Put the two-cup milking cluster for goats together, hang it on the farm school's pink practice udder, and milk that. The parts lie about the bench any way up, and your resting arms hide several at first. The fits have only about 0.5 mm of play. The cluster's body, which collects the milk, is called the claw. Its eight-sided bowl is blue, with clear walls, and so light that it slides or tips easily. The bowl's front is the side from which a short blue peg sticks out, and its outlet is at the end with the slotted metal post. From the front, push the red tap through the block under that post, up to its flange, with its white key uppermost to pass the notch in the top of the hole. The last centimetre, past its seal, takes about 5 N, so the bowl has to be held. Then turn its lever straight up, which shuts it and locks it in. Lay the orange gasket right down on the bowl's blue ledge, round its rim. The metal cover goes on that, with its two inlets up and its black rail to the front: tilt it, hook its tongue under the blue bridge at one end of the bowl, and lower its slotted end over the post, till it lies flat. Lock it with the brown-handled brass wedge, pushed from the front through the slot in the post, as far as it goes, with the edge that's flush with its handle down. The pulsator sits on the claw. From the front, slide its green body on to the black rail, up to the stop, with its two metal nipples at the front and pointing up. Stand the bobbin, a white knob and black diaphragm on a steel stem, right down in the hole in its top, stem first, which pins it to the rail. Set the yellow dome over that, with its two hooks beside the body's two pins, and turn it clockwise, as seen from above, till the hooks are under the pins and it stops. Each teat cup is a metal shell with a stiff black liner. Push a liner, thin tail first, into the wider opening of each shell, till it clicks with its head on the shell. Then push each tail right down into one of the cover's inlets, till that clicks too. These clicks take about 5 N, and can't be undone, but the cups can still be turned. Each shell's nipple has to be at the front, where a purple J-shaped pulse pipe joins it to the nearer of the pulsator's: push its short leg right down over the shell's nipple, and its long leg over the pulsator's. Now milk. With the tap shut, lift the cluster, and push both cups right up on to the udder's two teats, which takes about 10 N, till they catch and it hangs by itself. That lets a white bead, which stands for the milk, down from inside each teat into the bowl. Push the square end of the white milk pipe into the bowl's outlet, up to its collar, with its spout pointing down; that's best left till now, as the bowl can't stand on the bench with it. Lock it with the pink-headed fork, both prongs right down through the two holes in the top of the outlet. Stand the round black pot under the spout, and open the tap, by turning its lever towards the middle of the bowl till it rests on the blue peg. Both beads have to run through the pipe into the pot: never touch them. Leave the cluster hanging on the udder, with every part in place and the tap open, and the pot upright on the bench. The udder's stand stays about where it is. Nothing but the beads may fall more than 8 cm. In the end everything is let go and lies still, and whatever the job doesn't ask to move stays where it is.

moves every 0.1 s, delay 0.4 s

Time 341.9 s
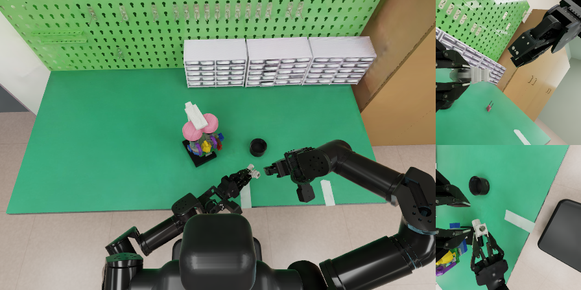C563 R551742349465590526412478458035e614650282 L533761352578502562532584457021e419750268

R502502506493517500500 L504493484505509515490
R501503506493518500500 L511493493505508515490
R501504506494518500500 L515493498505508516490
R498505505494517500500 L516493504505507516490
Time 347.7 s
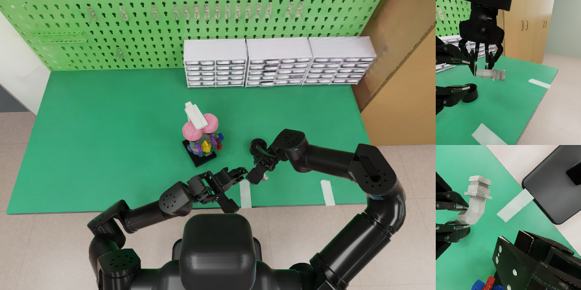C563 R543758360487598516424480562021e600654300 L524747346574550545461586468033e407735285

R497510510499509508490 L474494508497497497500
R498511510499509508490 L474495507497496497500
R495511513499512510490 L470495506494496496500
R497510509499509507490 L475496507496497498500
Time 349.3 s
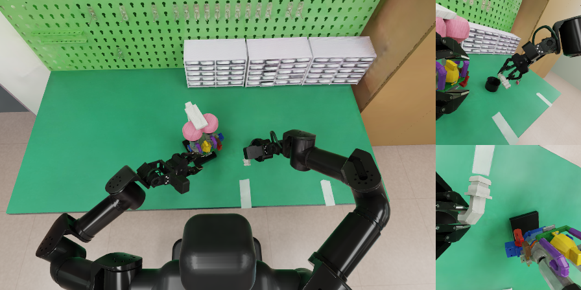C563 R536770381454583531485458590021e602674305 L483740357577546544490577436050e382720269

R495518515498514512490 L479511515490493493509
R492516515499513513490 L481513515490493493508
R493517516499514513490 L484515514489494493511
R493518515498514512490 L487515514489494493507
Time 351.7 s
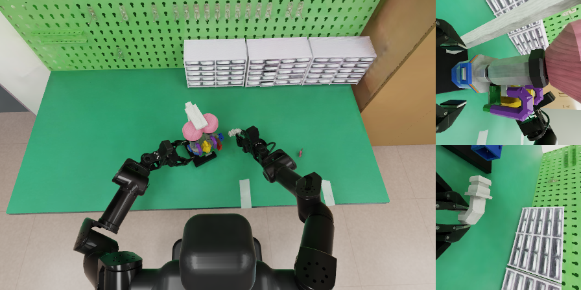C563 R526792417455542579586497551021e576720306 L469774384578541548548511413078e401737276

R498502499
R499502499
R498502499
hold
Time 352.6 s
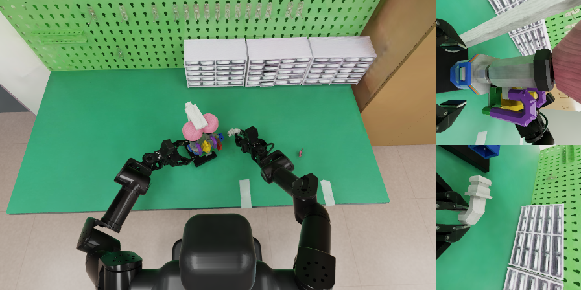C563 R525793418456541580587499549021e574722306 L470775385578541548549510413078e403737277

R493500495 L514506508498500501500
R497500497 L511503507
R496499497 L509504506
R496499497499500500490 L509504505
R497500497 L508503505
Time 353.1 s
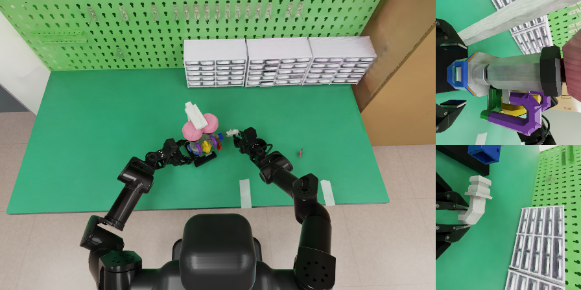C563 R522793416455542579587500549021e574721306 L473777387577542547549508413078e405738279

R499498499 L504501503
R498499499 L502500502500500500465
R496499498499500500490 L500500501500500500465
R494499496 L501500501500500500475
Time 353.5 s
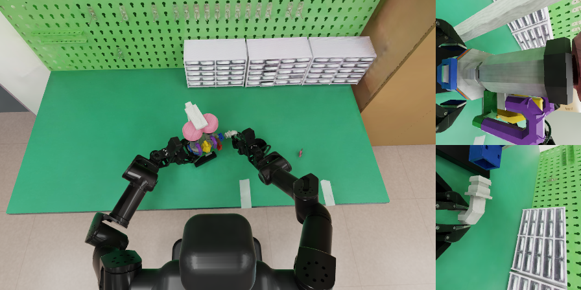C563 R520793415455542579587501549021e575721306 L477779389577543547549508413078e408738281

R496498498 L501500500500500500488
L501500500500500500488
R502499500 L500500500500500500488
R502499500
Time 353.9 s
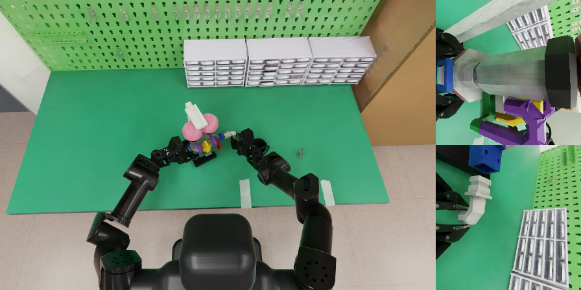C563 R519793414455543578587502549021e575721306 L477779390577543547549508413056e409738282

R502499501
hold
hold
hold
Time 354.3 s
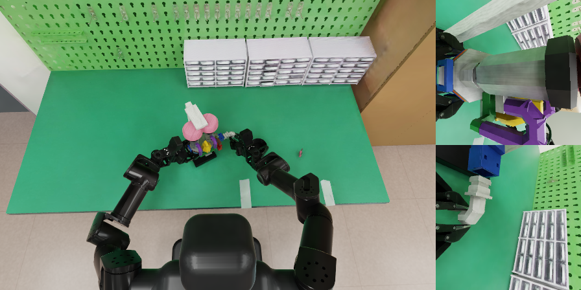C563 R518793413455543578587502549021e576721306 L477779390577543547549508413056e409738282

hold
R500498500499499499490
R501496500
R499495500
R498498499
R495499497
R495499497
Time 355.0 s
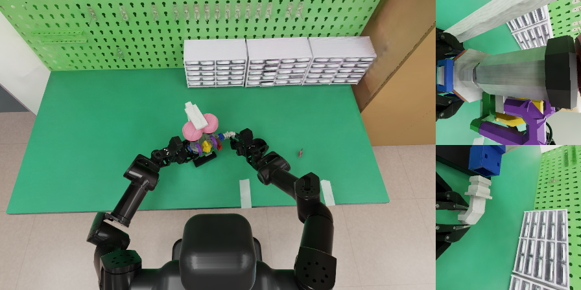C563 R518793413455544578587501549021e576720306 L477779390577543547549508413056e409738282

R494499497
R495499497
R497499498
hold
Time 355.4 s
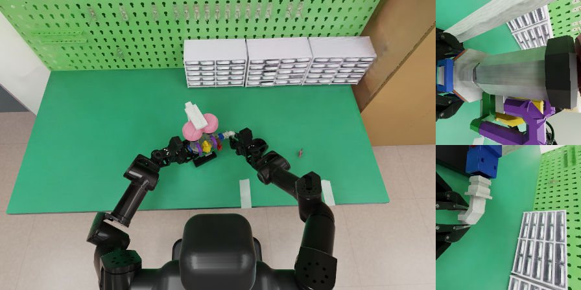C563 R517792413455544578587501550021e577719307 L477779390577543547549508413056e409738282

hold
hold
R496499497
R493499496
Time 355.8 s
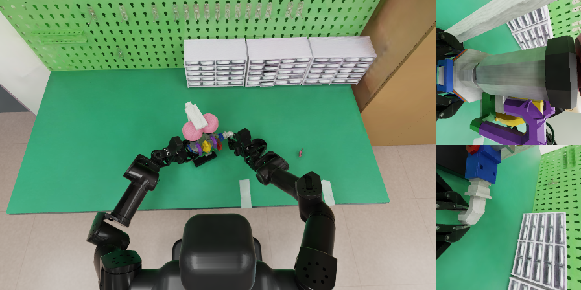C563 R516791412455544578587501550021e577719307 L477779390577543547549508413056e409738282

R490498495
R492498496
R493498496
R492498496
R490498495
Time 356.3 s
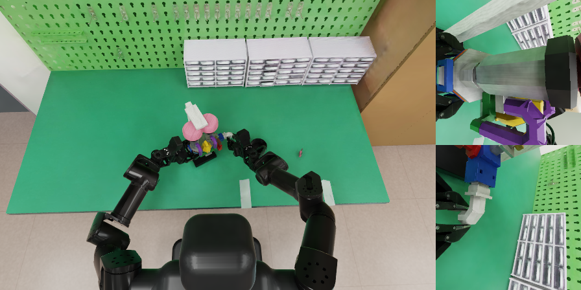C563 R514791411455544578587501549021e578719307 L477779390577543547549508413056e409738282

R489498495
R490498496
R491499496
R491499497
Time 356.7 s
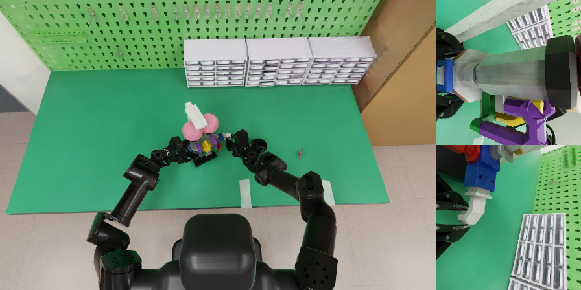C563 R514791410456545578588501548021e578718307 L477779390577543547549508413056e409738282

R491499497
R491499497
R491499497
R492499497
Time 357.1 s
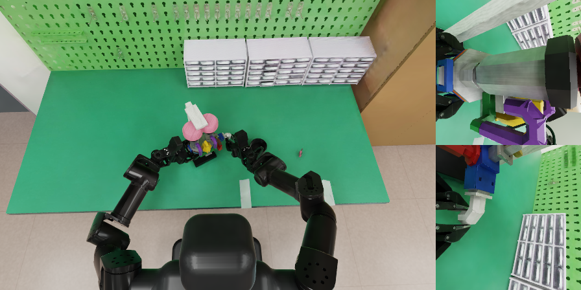C563 R513790410457545578588501548021e578718307 L477779390577543547549508413056e409738282

R492499497
R492499497
R492499497
R492499497
R492499497
R492499497
R491499496
R489498495
R488498495
R487498494
R487498495
R487498495
R487498495
R487498495
R488498495
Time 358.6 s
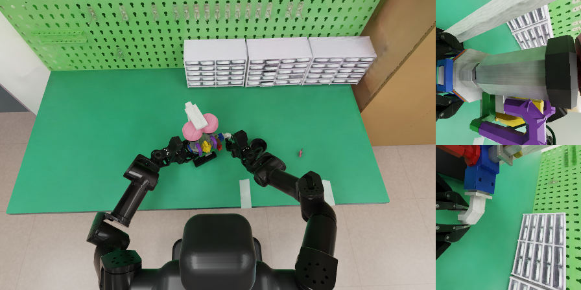C563 R513790409458545579588500547021e579718307 L477779389577543547549508413056e409738282

R488499496
R489499496
R490499496
R490499496
R490499496
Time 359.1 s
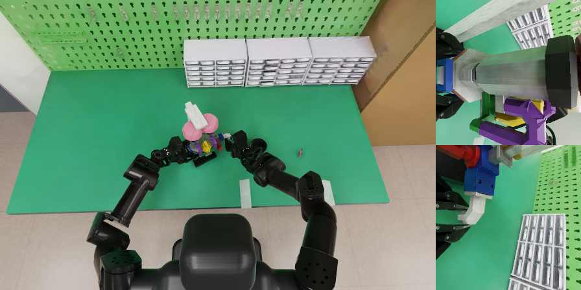C563 R512790409457545579588500548021e579718307 L477779389577543547549508413056e409738282

R490499496
R490499496
R490499496
R490499496
R490499497
R490499496
R495499498
R499499500
R499499500500498500515 L500500501500500500517
R498499500500499500515 L500500501500500500517
R499499501500500500512 L500500501500500500513
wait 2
